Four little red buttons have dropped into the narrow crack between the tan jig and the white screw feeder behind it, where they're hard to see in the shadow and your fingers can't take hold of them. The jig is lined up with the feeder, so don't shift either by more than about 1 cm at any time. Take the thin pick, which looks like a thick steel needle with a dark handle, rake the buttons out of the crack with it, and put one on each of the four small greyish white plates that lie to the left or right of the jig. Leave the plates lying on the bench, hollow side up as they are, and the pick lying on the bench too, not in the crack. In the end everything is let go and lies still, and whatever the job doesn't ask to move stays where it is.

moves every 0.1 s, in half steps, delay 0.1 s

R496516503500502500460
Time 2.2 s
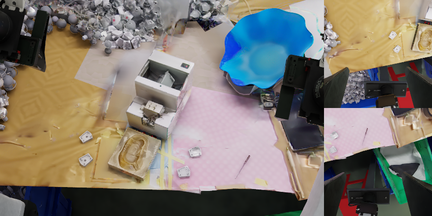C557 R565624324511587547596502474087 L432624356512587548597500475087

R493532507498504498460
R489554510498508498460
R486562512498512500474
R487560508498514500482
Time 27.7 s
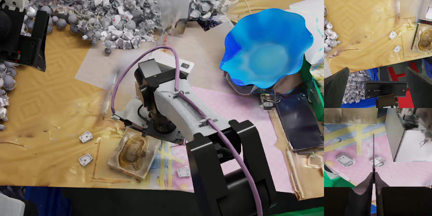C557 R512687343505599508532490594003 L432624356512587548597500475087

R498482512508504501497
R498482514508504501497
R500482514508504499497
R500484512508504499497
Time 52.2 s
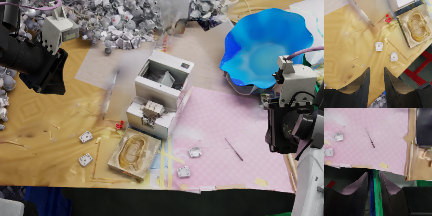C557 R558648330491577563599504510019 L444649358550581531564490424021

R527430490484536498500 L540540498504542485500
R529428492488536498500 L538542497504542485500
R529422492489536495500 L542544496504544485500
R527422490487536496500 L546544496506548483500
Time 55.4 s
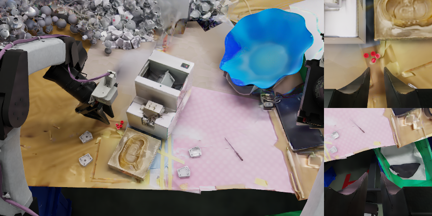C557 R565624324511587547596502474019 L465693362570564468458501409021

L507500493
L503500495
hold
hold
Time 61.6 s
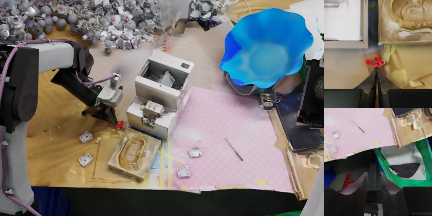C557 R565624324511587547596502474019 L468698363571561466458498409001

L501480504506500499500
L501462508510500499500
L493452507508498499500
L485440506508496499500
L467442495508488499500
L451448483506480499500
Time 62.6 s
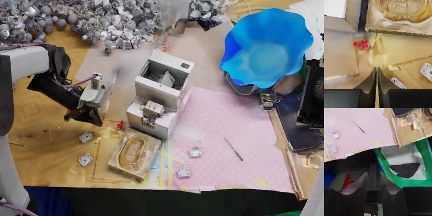C557 R565624324511587547596502474019 L458692358575562479473500404001

L456490474500474498500
L454490474500474498500
L467486480502480498500
L480494487502486498500
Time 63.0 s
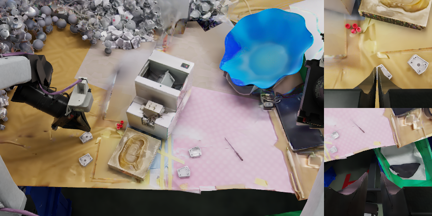C557 R565624324511587547596502474019 L451692354577563487485498401001

L488504488501490496500
L490508487499490496500
L490506487499492496500
L492504489499492496500
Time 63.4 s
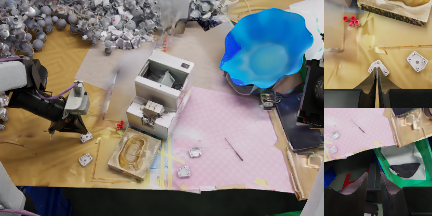C557 R565624324511587547596502474019 L449694353577563490489499401001

L493504495501494496500
L494506499501494496500
L496506499501494496500
L497504494497496496500
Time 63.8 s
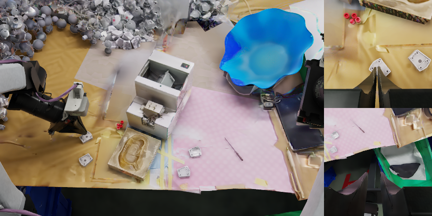C557 R565624324511587547596502474019 L448695354577563493490501401001

L496504488495496497500
L496502488495496497500
L497502490495496497500
L497500490495496497500
L497500490495496497500
L499500490495496497500
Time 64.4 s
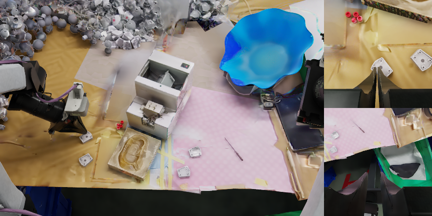C557 R565624324511587547596502474019 L448696355577563493490501400001

L501500490
L501500494
hold
hold
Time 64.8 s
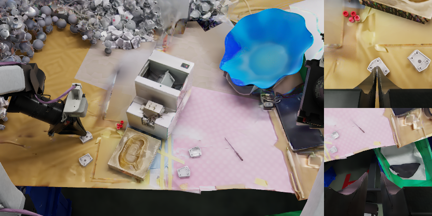C557 R565624324511587547596502474019 L448696354578562493492500400001

hold
hold
L500498500502500500519
L500498500502500500519
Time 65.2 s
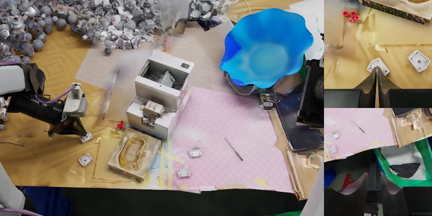C557 R565624324511587547596502474019 L448696353578562493492499400006

L498498500502500500510
L498498502
L500498502
hold
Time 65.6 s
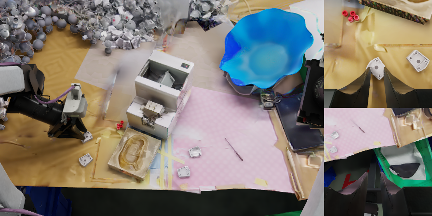C557 R565624324511587547596502474019 L448696353579562493492499400020

L500472516512502500500
L499444533523502503500
L508436527518502501500
L517440522512502500500
L525464507502490500500
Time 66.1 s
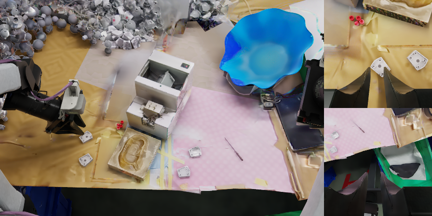C557 R565624324511587547596502474019 L448690354578562497493504400020

L532480498496478499500
L532488496492462499500
L529498490484452498500
L529498490481448497500
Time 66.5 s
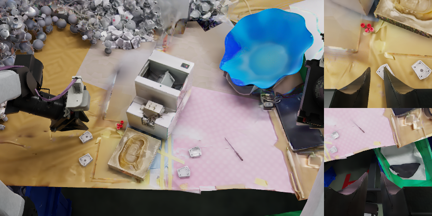C557 R565624324511587547596502474019 L452687356578562509504510401020

L529502488477444495500
L527504490475442495500
L523506491475440495500
L521508493475438497500
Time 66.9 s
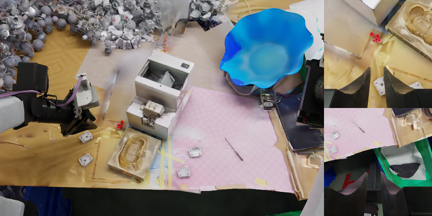C557 R565624324511587547596502474019 L457686357576558528528509405020

L518510497477438497500
L516510502482436499500
L513510506484434498500
L509508509486432498500
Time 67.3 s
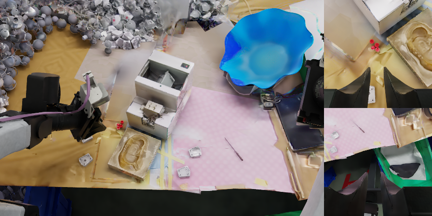C557 R565624324511587547596502474019 L462686355569558543551503414020

L506506513488432498500
L504506516490430499500
L504504518494430499500
L499512522494440501500
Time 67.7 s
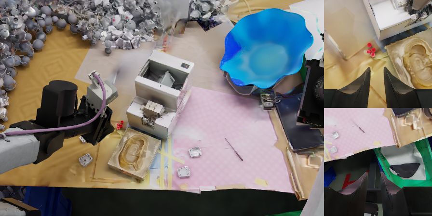C557 R565624324511587547596502474019 L467687355557560556572497431020

L491520525496450503500
L487526524494462503500
L491526519497470505500
L492518515499478504500
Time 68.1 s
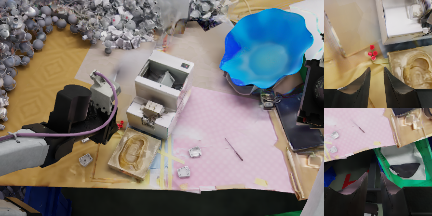C557 R565624324511587547596502474019 L468690357546561564584494446020

L496516515501484504500
L498516516501488504500
L500518514501492506500
L502518514503492506500
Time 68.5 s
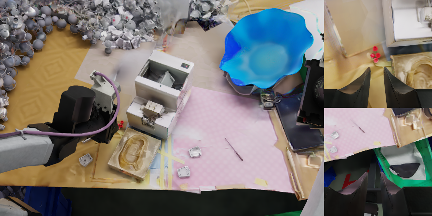C557 R565624324511587547596502474019 L468692358542562566587493450020

L502508514505494503500
L497506510503494504500
L495504507503494506500
L497504506503494504500
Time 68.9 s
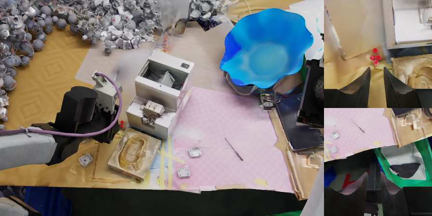C557 R565624324511587547596502474019 L469693359542562566587493451020

L497504506503494504500
L495504507503494506500
L497506505501494504500
L497502505
hold
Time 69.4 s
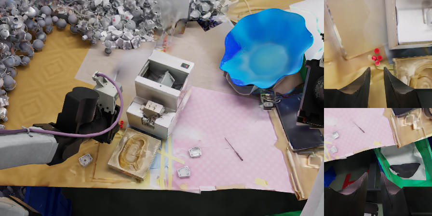C557 R565624324511587547596502474019 L468694359540563567588495452020

L501498504
L502498502
L502498502
L502498502
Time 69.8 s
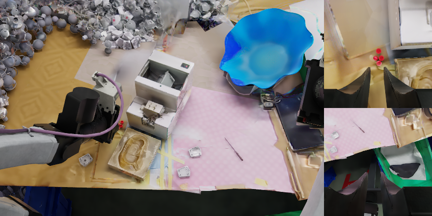C557 R565624324511587547596502474019 L468694360539563568588495453020

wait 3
L502496502
L502496502
L502498502
L502498502
hold
hold
L502496502
hold
hold
L505504503
L507510505
L507514505
L505516503
L505516505
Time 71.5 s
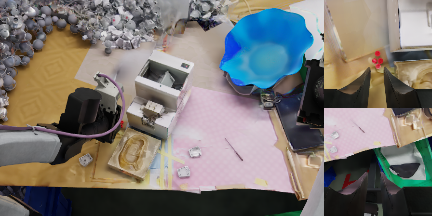C557 R565624324511587547596502474019 L469696361539562568588495453020

L505518505
L502514502
L500508500
hold
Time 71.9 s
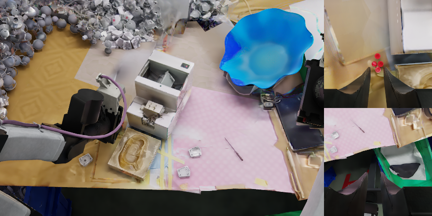C557 R565624324511587547596502474019 L469698361539562568588495453020

hold
hold
L500504498
L500508498498500502500
L499508496498500502486
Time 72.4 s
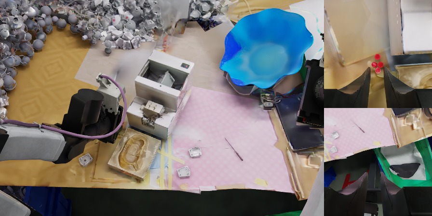C557 R565624324511587547596502474019 L470698362539562568588495453020

L498504498498500502486
L498504498498500502494
L498504498
L498504498
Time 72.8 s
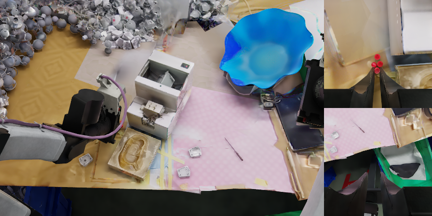C557 R565624324511587547596502474019 L470698362539562568588495453008

L498504498
L506472511508500497500
L516440524515500492500
L505428523513500492500
L495420521511500492500
L477432507507510495500
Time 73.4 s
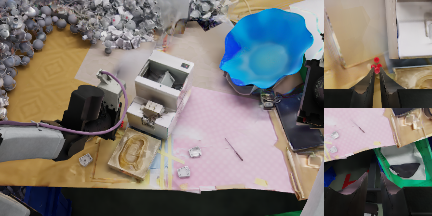C557 R565624324511587547596502474019 L470694363540561568588495453008

L462442499508520497500
L451466485506534499500
L451488470504546499500
L469500468504542499500
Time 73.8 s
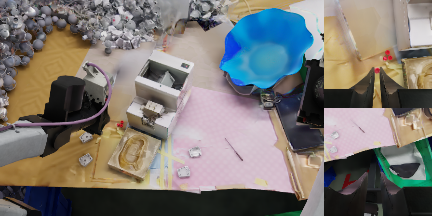C557 R565624324511587547596502474019 L462688362543562566586495449008

L472494472508548499500
L467480478512554496500
L457484480512556496500
L468482484513558494500
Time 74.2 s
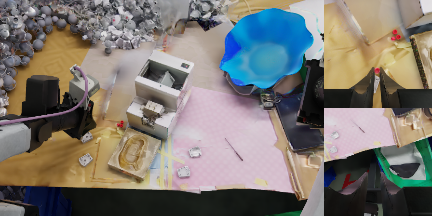C557 R565624324511587547596502474019 L453690358553565554576492435008

L485480494517552494500
L494494499518542496500
L500502500518534496500
L498506500514526498500
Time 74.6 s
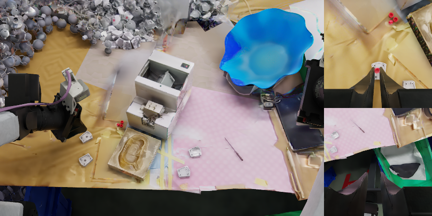C557 R565624324511587547596502474019 L448691356563564543561492421008

L500506498510518497500
L502504498509512495500
L501504496507508495500
L503508494505506495500
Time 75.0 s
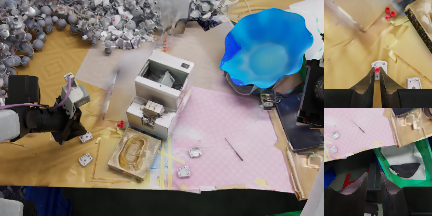C557 R565624324511587547596502474019 L448693356566564540555495417008

L502514486501504494500
L503520481497502494500
L503516479497502494500
L501510482499502494500
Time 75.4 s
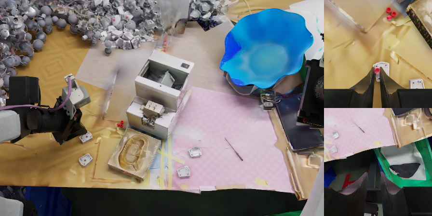C557 R565624324511587547596502474019 L448695356566563540554496416008

L502508484499502494500
L502506486499502494500
L502504488499502494500
L502504488499502494500
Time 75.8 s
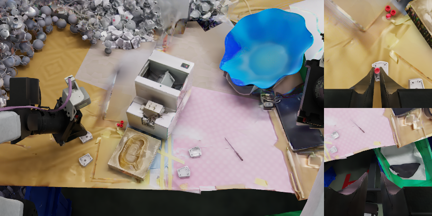C557 R565624324511587547596502474019 L448695355566563540554495416008

L503504490
L501502494
L501498496
hold
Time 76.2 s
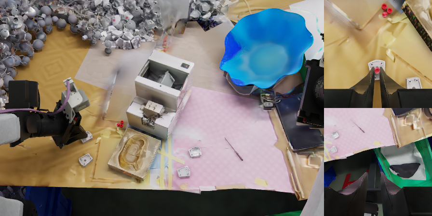C557 R565624324511587547596502474019 L448696354568562539554494416008

hold
hold
hold
L498498500502500502513
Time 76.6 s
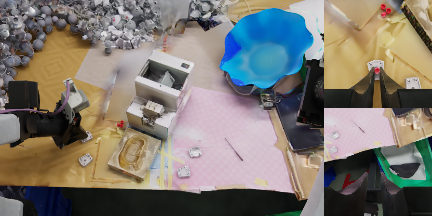C557 R565624324511587547596502474019 L449696354569562538553493416008

L498498502502500502513
L498498502502500502509
hold
hold
